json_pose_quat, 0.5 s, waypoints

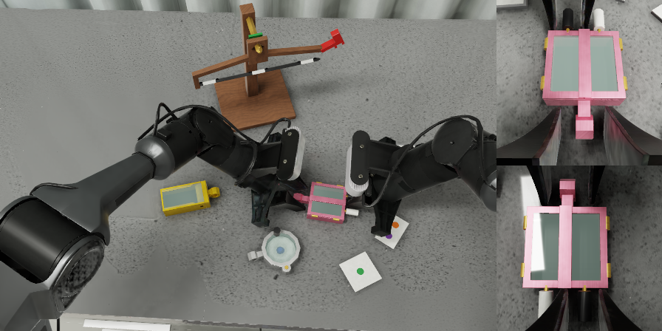R 311 -132 28, 7 47 -88, 99 -13 0, 20. L 313 -33 20, -9 -67 -74, -99 13 0, 30. Camera -1 -5 715, 46 7 -88, 6 -100 -4
{"right": {"position": [0.311, -0.132, 0.028], "rotation": [0.159, -0.729, -0.640, -0.184], "gripper": 0.020}, "left": {"position": [0.313, -0.033, 0.020], "rotation": [0.272, 0.614, -0.701, 0.240], "gripper": 0.030}}

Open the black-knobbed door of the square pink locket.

{"right": {"position": [0.311, -0.132, 0.027], "rotation": [0.157, -0.729, -0.640, -0.185], "gripper": 0.000}, "left": {"position": [0.312, -0.034, 0.018], "rotation": [0.270, 0.614, -0.702, 0.239], "gripper": 0.000}}
